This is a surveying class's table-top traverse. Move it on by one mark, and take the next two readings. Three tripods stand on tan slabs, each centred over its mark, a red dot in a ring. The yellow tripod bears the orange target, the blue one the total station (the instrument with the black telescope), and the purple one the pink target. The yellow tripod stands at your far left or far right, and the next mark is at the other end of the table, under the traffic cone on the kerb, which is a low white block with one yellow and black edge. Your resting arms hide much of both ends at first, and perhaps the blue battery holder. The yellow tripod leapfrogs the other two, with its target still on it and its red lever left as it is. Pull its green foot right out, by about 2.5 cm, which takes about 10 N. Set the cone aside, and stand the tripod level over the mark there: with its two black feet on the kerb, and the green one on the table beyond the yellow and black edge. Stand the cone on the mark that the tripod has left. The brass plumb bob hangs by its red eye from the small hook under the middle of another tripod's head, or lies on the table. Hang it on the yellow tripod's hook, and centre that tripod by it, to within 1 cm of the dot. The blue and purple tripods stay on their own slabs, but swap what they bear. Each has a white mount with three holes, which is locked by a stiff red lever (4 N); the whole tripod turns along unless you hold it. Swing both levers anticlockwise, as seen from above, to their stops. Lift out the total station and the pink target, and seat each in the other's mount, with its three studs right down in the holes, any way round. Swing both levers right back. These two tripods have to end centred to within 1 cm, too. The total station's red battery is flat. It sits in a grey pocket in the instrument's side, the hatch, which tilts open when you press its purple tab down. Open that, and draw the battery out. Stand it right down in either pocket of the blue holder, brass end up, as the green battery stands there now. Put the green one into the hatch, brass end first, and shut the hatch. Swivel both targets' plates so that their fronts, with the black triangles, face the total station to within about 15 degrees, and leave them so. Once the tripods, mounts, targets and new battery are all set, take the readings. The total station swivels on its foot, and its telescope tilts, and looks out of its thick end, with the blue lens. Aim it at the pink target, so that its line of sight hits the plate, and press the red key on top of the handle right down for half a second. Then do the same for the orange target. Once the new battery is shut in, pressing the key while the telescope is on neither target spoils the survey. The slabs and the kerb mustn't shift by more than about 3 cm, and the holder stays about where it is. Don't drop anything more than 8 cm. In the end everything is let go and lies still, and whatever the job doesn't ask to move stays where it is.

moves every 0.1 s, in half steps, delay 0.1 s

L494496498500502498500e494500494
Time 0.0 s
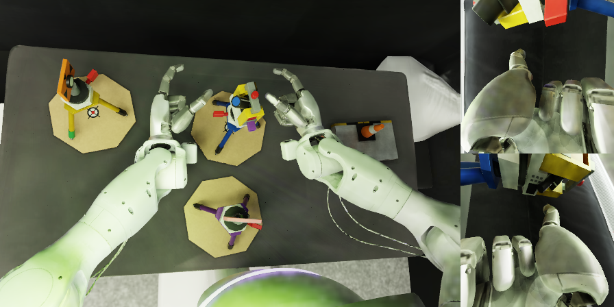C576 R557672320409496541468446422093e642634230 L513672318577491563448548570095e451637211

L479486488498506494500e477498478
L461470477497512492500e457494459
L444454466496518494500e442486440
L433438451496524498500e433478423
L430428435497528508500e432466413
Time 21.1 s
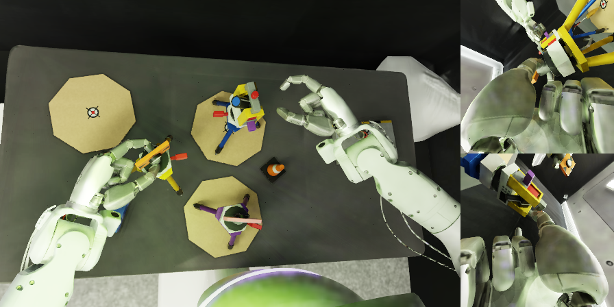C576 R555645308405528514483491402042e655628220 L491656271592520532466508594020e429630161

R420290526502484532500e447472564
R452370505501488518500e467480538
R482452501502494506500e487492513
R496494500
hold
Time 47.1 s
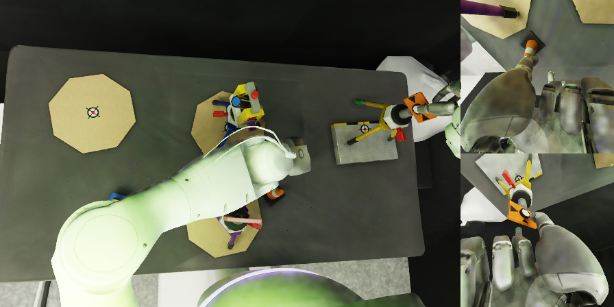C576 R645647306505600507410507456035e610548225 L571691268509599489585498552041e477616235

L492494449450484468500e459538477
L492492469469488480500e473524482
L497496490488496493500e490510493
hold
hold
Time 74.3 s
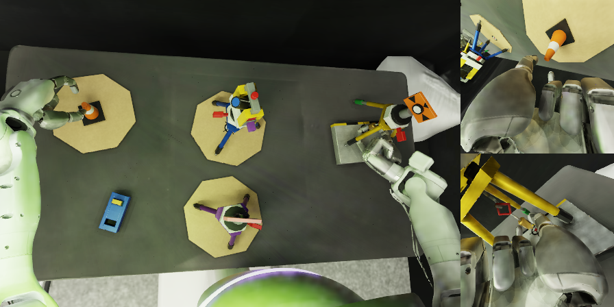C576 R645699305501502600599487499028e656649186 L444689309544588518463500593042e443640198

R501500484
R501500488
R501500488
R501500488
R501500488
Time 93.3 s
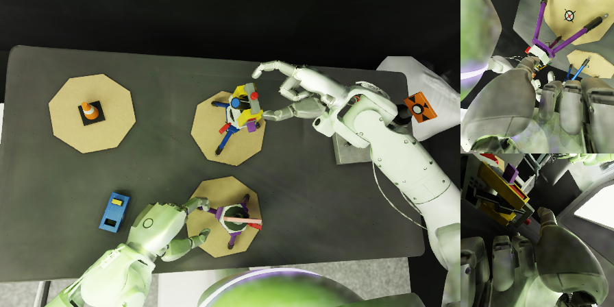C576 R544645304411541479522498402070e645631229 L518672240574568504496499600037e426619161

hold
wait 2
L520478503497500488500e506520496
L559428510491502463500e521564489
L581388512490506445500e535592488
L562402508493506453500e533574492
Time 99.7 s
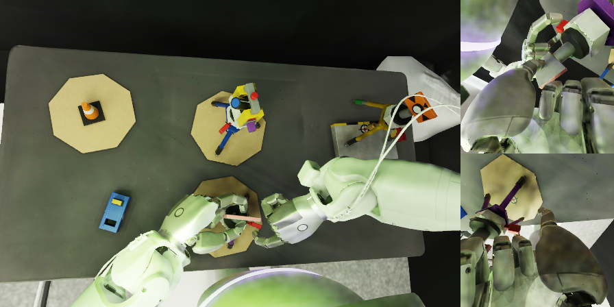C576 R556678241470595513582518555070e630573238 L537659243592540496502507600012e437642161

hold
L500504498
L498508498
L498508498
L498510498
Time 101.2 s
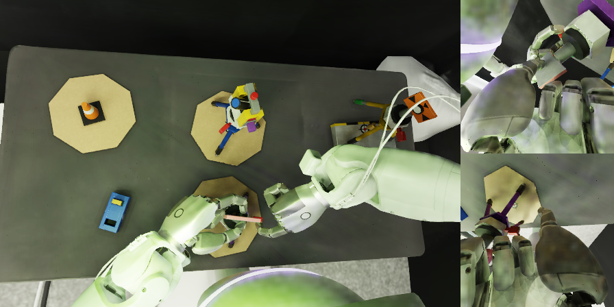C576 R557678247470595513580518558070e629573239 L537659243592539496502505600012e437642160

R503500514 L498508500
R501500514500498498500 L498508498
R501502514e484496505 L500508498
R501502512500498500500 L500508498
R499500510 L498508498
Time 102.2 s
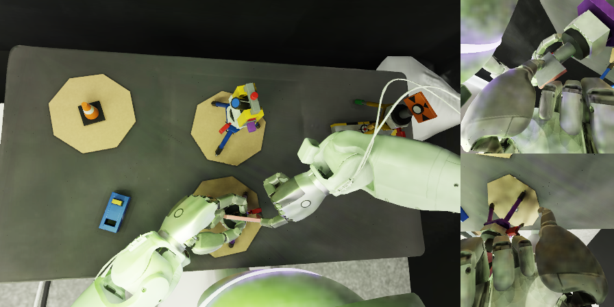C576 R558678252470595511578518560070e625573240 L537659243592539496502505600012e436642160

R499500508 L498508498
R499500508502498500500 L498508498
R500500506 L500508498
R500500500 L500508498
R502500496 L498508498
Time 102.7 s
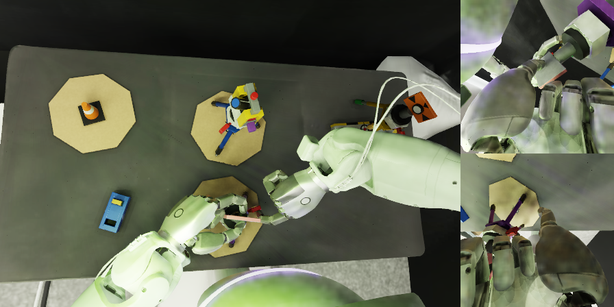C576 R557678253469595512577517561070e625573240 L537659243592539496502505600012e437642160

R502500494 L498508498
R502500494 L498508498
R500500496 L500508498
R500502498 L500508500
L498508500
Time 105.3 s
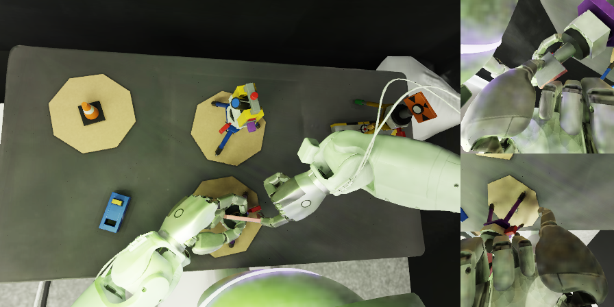C576 R558678252470595512577517561070e626573240 L537659243592538496502505600012e437642160

L498514498
L498514496
L496516496
L496516496498500502491
L498516498
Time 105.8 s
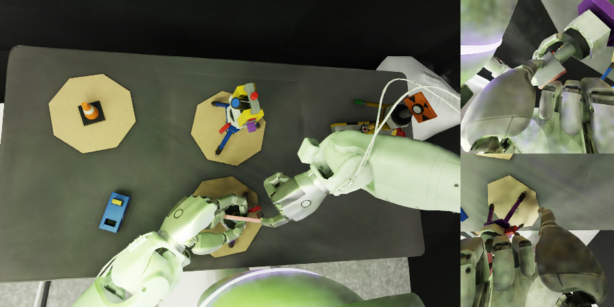C576 R558678252470595512577517561070e626573240 L537659242593537497502504600012e437642160

L498516498
L498516496498500506491
L498516496498502506491
L498516498496502506491
L498516498496500504491
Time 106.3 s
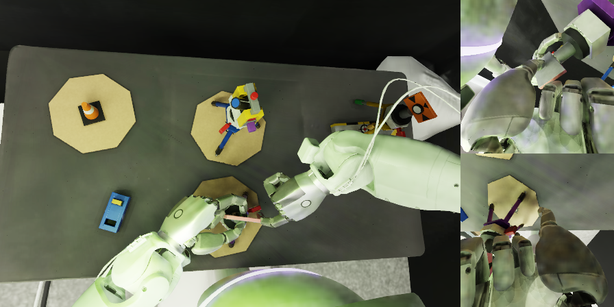C576 R558678252470595512577517561070e626573240 L537659243593537497502503600012e437642160

L496516498496500504491
L496516496496500504491
L498516496496500506491
L498516498496500506491
L498516498496500506491
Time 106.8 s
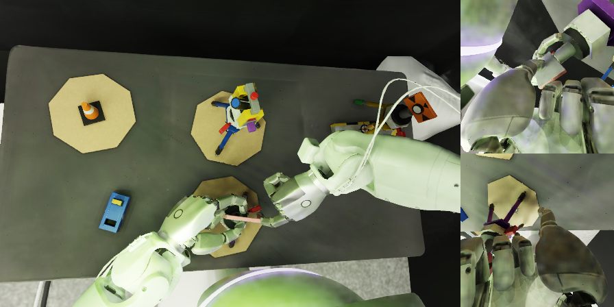C576 R558678252470595512577517561070e626573240 L537659242593537497502503600012e437642160

L498516498496500504491
L496516498
R500498504 L498516498496500504491
R497498508 L498516498496500506491
R497500510498502500500 L496516498496500506491
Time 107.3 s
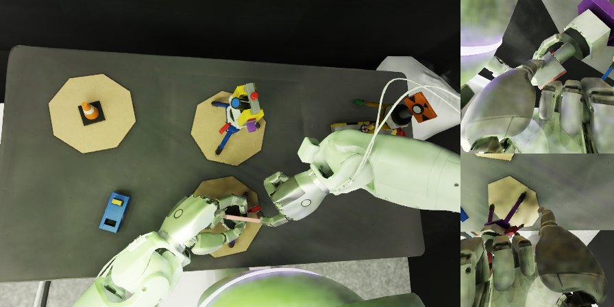C576 R558678253470595512577517561070e625573240 L537659243593537497502503600012e437642160

R497500508 L496516498496500506491
R497500508 L498516498
R497500508 L498516498
R497500508 L496516498
R497498508 L496516498
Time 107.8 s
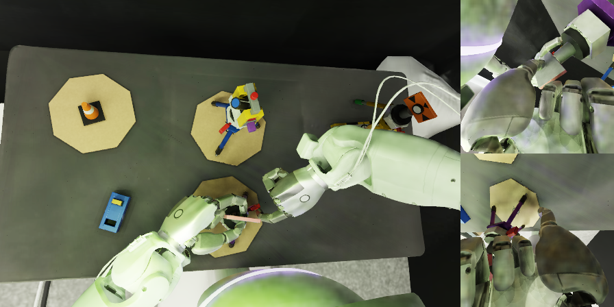C576 R557678254470595511578518561070e624574241 L537659243593537497502504600012e437642160

R497498510 L498516498
R500500504 L498516496
R500500500 L498516496
R500500498 L498516496
R502498494 L498516496
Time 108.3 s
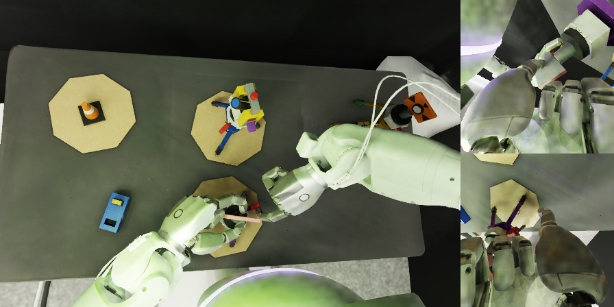C576 R557678255470595511578518560070e624574241 L537659243593537497502503600012e437642160

R502498494 L498516496
R502500494 L498516496
L498516496
L498516496
L498516496
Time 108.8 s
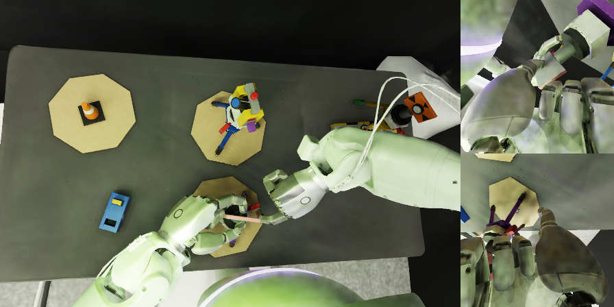C576 R557678253470595511578518560070e625573240 L537659243593537497502503600012e437642160

L498516496
L498516496
L498516496
L498516496
L498516496
L498516496
L498516496
L498516496
L498516496
L498516496
R502492500500500500506 L498516496
R502482500500500500506 L498516496
R502478498500500500513 L498516496
R502478498500500500512 L498516496
R500488500500500500506 L498516496
L498516496
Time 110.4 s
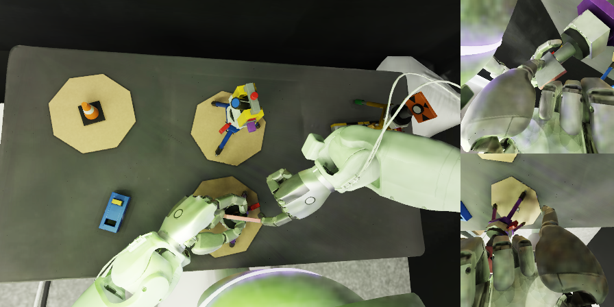C576 R558673253470595512578517560083e626570238 L537659243593537497502504600012e437642160

L498516496
L498516496
L498516496
L498516496
L498516496
L498516498
L498516498
L498516496
L498516496
L498516496
L498516496
R509486511500506502500e513494491 L498516496
R530448536501522508500e549478465 L498516496
R546408555505538518500e585470436 L498516496
R550388556506542526500e598476419 L498516496
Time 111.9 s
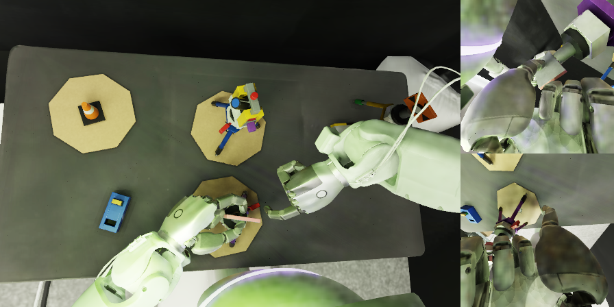C576 R562665259467593516584521551084e632567234 L537659243593537497502504600012e437642160

R541396541504536528500e588490422 L498516496
R525432522503524520500e556500446 L498516496
R510474507501508508500e521502479 L498516496
R502494502 L498516496
L498516496
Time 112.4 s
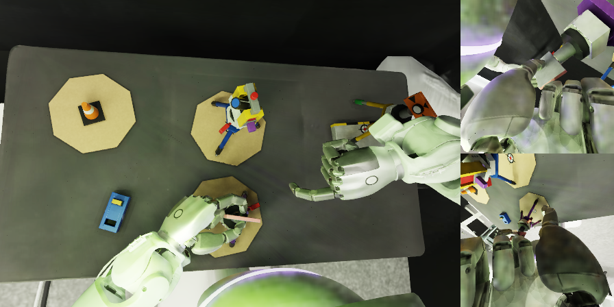C576 R569647266457586527588534533084e648565220 L537659243593537497502504600012e437642160

L498516498
L498516498
L498516496
L498516496
L498516496
L496516496
L496516498
L498514498
L498514496
L498516496
L498516498
R494500504498504502500e500502502 L498514498
R479498513494510506500e499510510 L498514496
R462494525489518511500e499520520 L498516496
R447490536483528517500e498530528 L498516498
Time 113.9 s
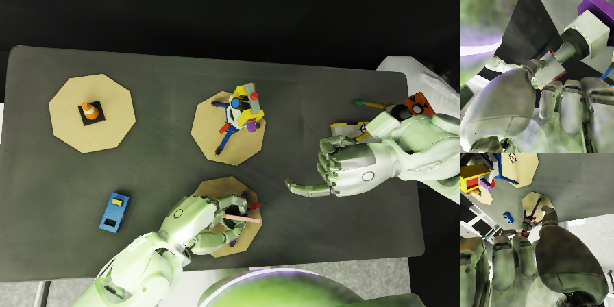C576 R564646269454585526588540524084e647568223 L537659243593537497502504600012e437642160

R435488544475536520500e496540534 L498514498
R430486551466540522500e495550538 L498514496
R434486558458544525500e495560538 L498516496
R440488560452548527500e498566534 L498516498
R450492561444548526500e498572530 L498514498
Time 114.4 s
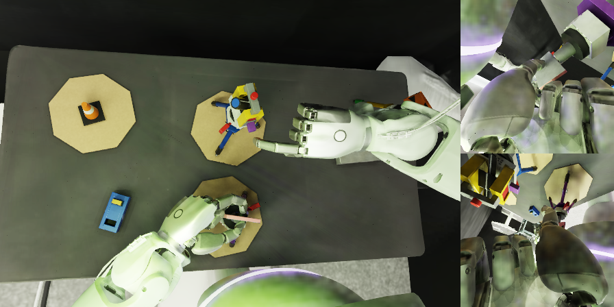C576 R548642282445582519579558478084e646580231 L537659243593537497502504600012e437642160

R462496557438546528500e498576524 L498514496
R474502554432544527500e501578518 L498516496
R488508551430540527500e501578510 L498516498
R499514544430534527500e502576504 L498514498
R509516537432528525500e502570498 L498514496
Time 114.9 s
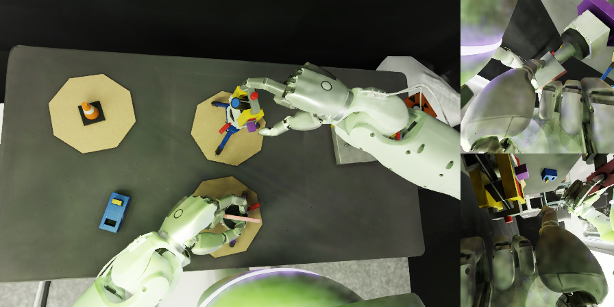C576 R540641298428569496543540419084e646600236 L537659243593537497502504600012e437642160

R516516529438524524500e505562492 L498516496
R519516521448518522500e505554490 L498516498
R519514515459512519500e503542490 L498514498
R517510511469508514500e503530492 L498514496
R510506507481504509500e502518494 L498516496
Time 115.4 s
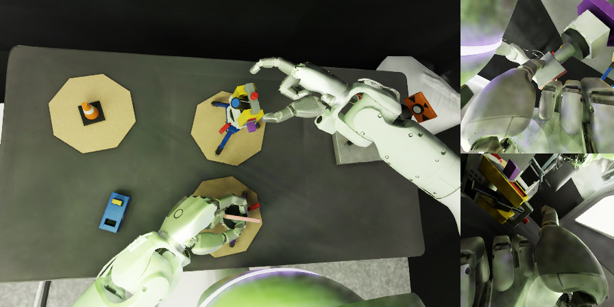C576 R544644305413546481522501402084e647614234 L537659243593537497502504600012e437642160

R504504502494502504500e500506498 L498516498
L498514498
L498514496
L498516496
L498516498
L498514498
L498514496
L498516496
L496516498
L498514498
L498514496
L498516498
L498516498
L498514496
R494508498 L498506498498500502491
R486518495 L500498502500500500491
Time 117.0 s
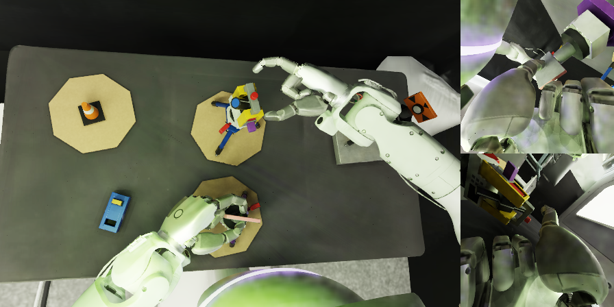C576 R545645305412543480521496402084e647617234 L537659243593537497502504600012e437642160

R484522495500496500500 L500500500500516500491
R484522497 L498502500500532500491
R484522495 L498502500500536500491
R486522495500498502500 L498502500500534500491
R490514497 L500502500500520502491
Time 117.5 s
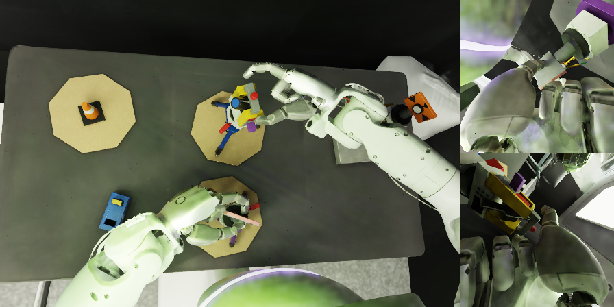C576 R541650304412542478522496403084e644619235 L537659242590537476524503597012e438644166

R494502500500498500487 L500502502500520502491
R498496500502500500487 L498502500500532500491
R498498498502500500473 L498502500500536500491
R500500500500500498478 L498502502500536502491
R500492500500500498492 L500502502500532502491
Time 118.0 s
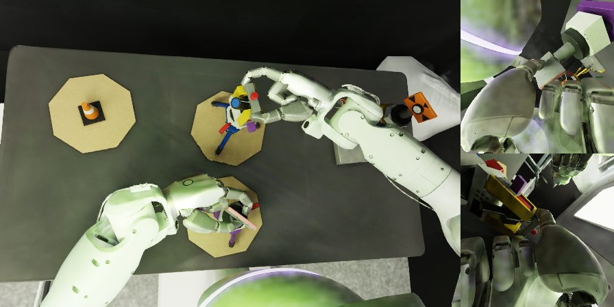C576 R540651304412542478523497403060e643619235 L536659242580536452550504586012e441648177

R500486500500500500492 L500502502500528502491
R502484502500500500492 L500502502500522500491
R500480500 L500492502500510500491
R500474500 L500482500
R500474500 L500474500
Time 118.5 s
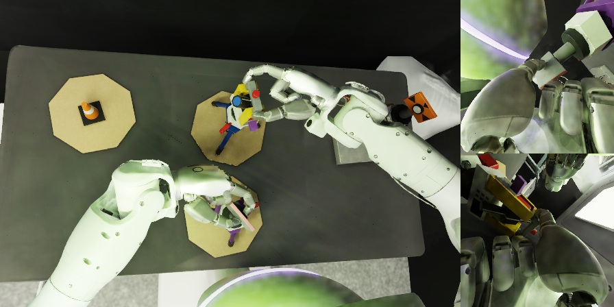C576 R540647304412543478523496403060e644618235 L536658242569537438566504575012e445649186

R500474502 L500474500e487482507
R500484502 L500482500e485482507
R500494500 L498492502
L500494500
L500492500
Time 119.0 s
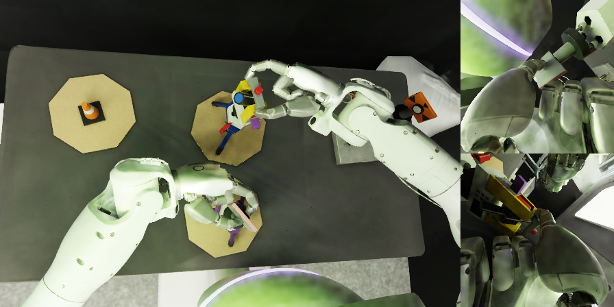C576 R540643304412543478523496403060e645616235 L536653242569537438566504575012e443646188

L500492500
L500492500
L500492500
L500494500e490488503
Le492488503
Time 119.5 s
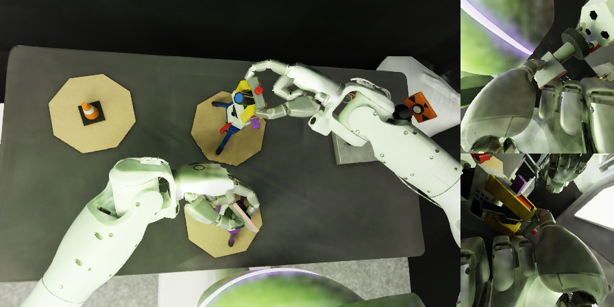C576 R540643304412543478523497403060e645616235 L536652243569537438566504575012e443646188

hold
hold
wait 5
R497494508e494504504
R492474530506498500490e479508513
R484456553512496499490e460514523
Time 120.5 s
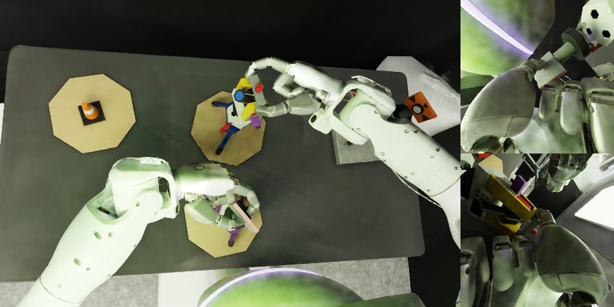C576 R540641306412543478523498403060e643617236 L536651243569537438566504575012e442645188

R481444567512498499490e446520528
R485446571506500500490e438522528
R493458568500502502490e436522526
R498476554494502504490e440520520
R499492538492502503490e451518513
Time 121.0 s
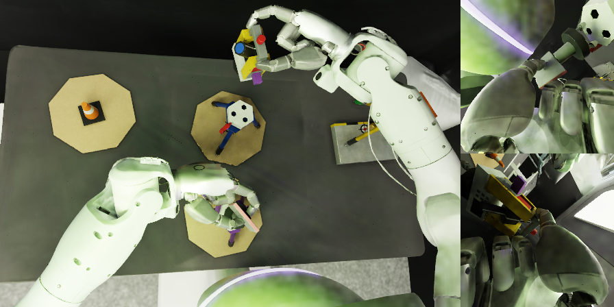C576 R538629324412544481523503403060e630622242 L536651243569537438566504575012e442645188

R499500520494502502490e469512508
R498502506e488504503
hold
hold
hold
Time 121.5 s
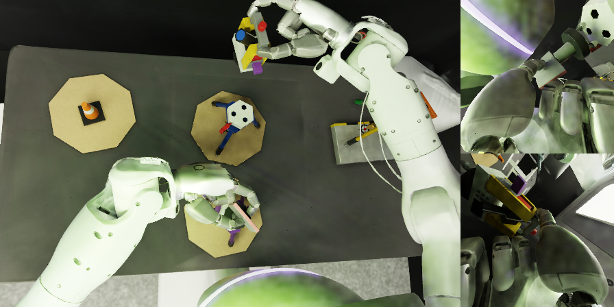C576 R538628328411542480522500402060e624624244 L536651243569537438566504575012e442645189

hold
L502500502502498500491e498498500
L507500511504494500491e500498504
L517500521504490500491e501498510
L526498532506486498491e503496516
L533498542508480499491e505496520
L537498551508476499491e506494523
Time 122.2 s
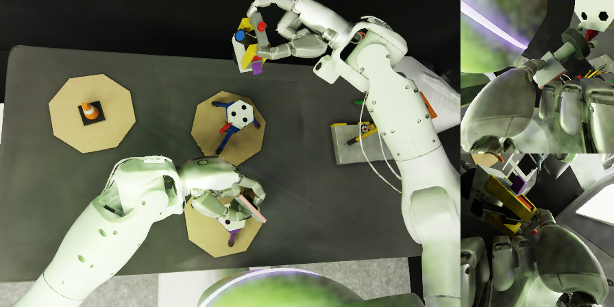C576 R538628328412542480522500402060e624624244 L541651248575539446558500581012e442644191

L538496557508474499491e506492528
L538494565506470498491e508488531
L537492569506466498491e508486533
L533490570504464498491e508484533
L527490574502462496491e510482535
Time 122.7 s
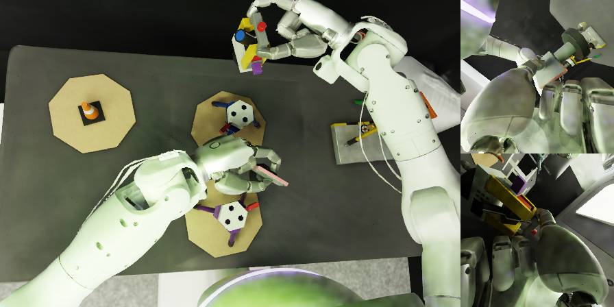C576 R538628328412542480522500402060e624624244 L551650265587540472533495594012e444641199

L521494576502460498491e510480535
L513496573500458498491e510478535
L503496568496458496491e508474533
L495498566496458498491e508472533
L488500561496460498491e510472531
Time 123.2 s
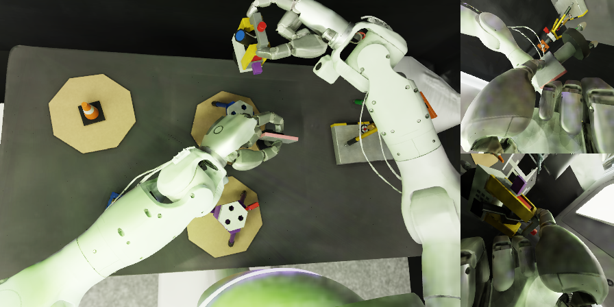C576 R538628328412542480522500402060e624624244 L554649285592538508493495600012e446635208

L480502557494462498491e508472529
L474504550494462498491e508472527
L471504542494464496491e508474523
L467506538494466496491e507474521
L468506532496470498491e507476519
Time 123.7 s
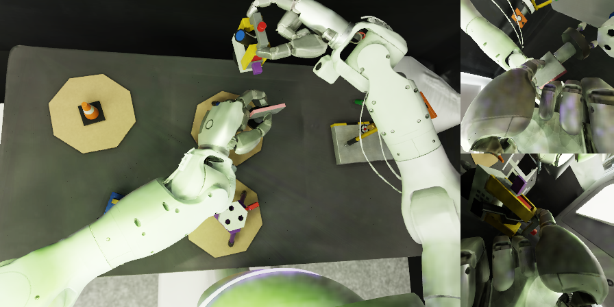C576 R538628328412542480522500402060e624624244 L548650299585536538458502591012e449628215

L470504524496476498491e505480514
L475504518496480498491e503484510
L481502513498486498491e503488508
L490500505500492498491e502492504
L496500502e500498502
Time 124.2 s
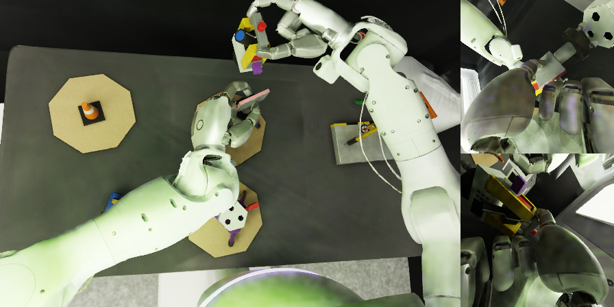C576 R538628328412542480522500402060e624624244 L541651304577536552442506581012e450623218

hold
hold
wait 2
L500504502
L500508502500496502491
L500508502
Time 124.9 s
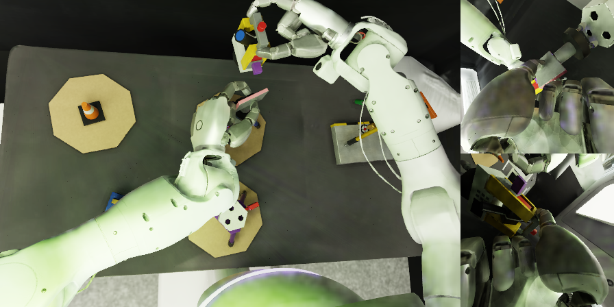C576 R538628328412542480522500402060e624624244 L541652305576536554441505580012e450623219

L502506502
L502508502500498500491
L502506502500496502491
L500504500
L500504500
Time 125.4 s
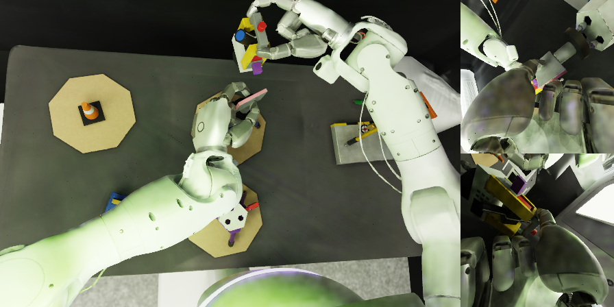C576 R538628328412542480522500402060e624624244 L541654305574537556439505579012e452623220

L500506500
L500506500
L500506500e500516494
L500508500e500518494
L500510500
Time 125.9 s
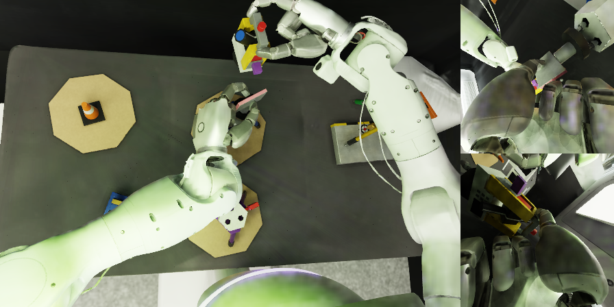C576 R538628328412542480522500402060e624624244 L541655305574537556438504579012e452625219

L500508500
L500506500
hold
hold
hold
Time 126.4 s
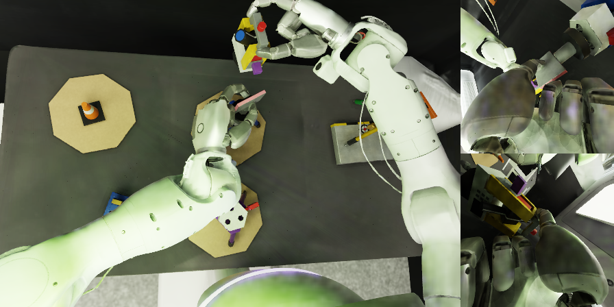C576 R538628328412542480522500402060e624624244 L541657305574537556438505579012e452626219

hold
L500504500
L500506500
L500506500
L500506500
L500508500
L500508500
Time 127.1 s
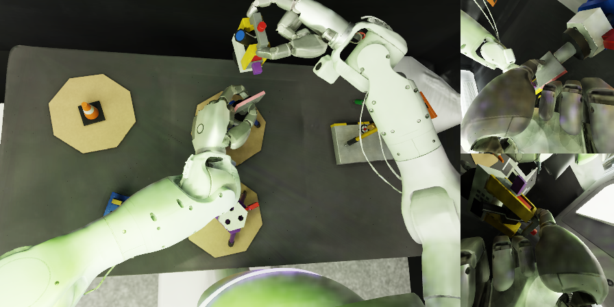C576 R538628328412542480522500402060e624624244 L541658305574537556439504579012e452627219

L500504500
L498504498e501516492
L498508498e501520490
L498510498
L498512498
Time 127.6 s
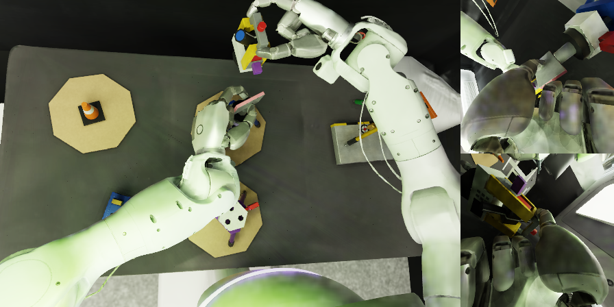C576 R538628328412542480522500402060e624624244 L541659305574536556439504579012e453630218

L498510498
L500510498
L498510498
L498510498
L498510498
L498510498
L498510498
L498510498
L498510498
L498510498
L498510498
L498510498
L498510498
L500506498498500500515
L500502500500500500515
L498504500500500500524
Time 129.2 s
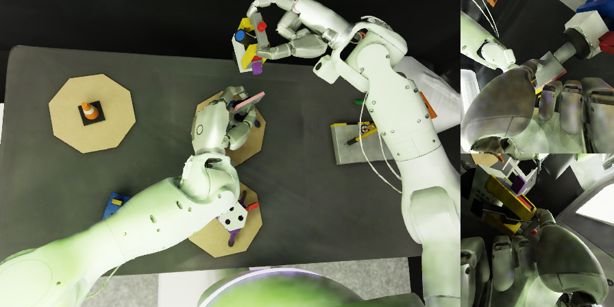C576 R538628328412542480522500402060e624624244 L541660305574536556439504579020e453630217

L500500500500500500516
L500500500500500500507
hold
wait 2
L494490496
L489480491
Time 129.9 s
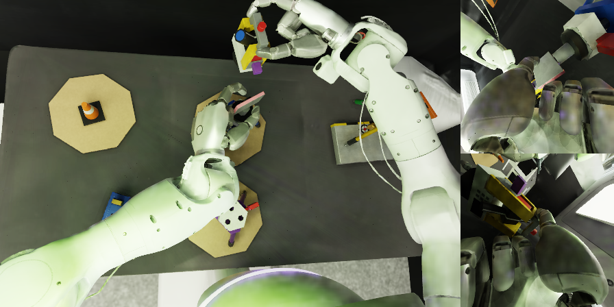C576 R538628328412542480522500402060e624624244 L541659305575536556439504579035e452630217

L490488495
L492488495
L491480491e487502487
L492486493e491506487
L490490495
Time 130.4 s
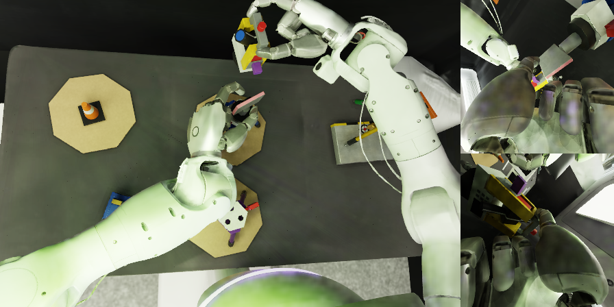C576 R538628328412542480522500402060e624624244 L538654303575536556439503579035e449629215

L488480495500502500500
L492486497
L492486499500504500500
L488478499
L490484501
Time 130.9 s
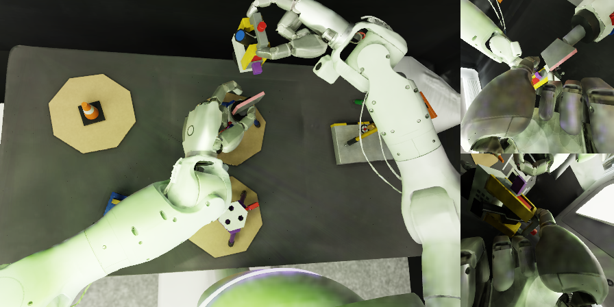C576 R538628328412542480522500402060e624624244 L536650302576536555440504580035e446627213

L488492505502502498500
L481490509
L481494507
L481498507502500500500
L477500510
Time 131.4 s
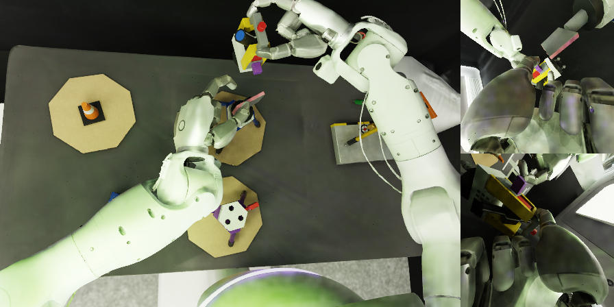C576 R538628328412542480522500402060e624624244 L532648304577534554441503581035e444626211

L481500509502502500500
L481502509
L479506511502500498500
L481504509
L483506507
